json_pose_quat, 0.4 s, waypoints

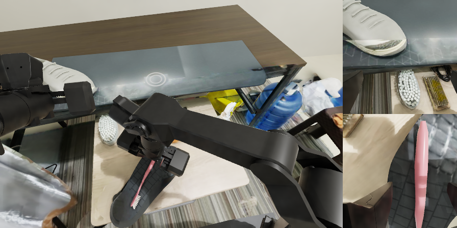R 247 41 96, 6 9 -99, -53 -84 -11, 54. L 351 229 283, 78 -1 -63, -1 -100 1, 86. Camera 60 17 576, 58 -9 -81, -14 -99 1
{"right": {"position": [0.247, 0.041, 0.096], "rotation": [0.051, -0.959, 0.277, -0.018], "gripper": 0.054}, "left": {"position": [0.351, 0.229, 0.283], "rotation": [0.006, 0.903, -0.001, 0.430], "gripper": 0.086}}

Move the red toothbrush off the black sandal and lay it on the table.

{"right": {"position": [0.247, 0.041, 0.084], "rotation": [0.051, -0.964, 0.260, -0.012], "gripper": 0.000}, "left": {"rotation": [0.006, 0.903, -0.001, 0.431]}}
